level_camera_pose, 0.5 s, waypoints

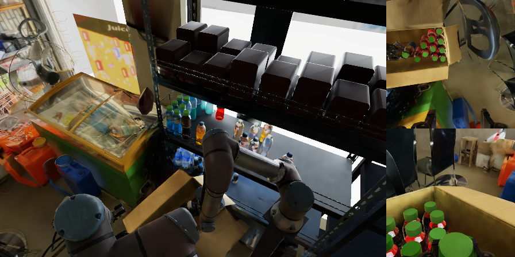R -102 1282 596, -83 55 -3, -7 -4 100, 41. L -266 637 272, -23 91 35, -79 3 -61, 57. Camera 1055, 0 67 74, 100 0 0
R475820399417555497493496600041 L434659318477591535421503439057

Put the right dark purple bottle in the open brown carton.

R468843394425564481472495596001 L434659318477591535421503439058
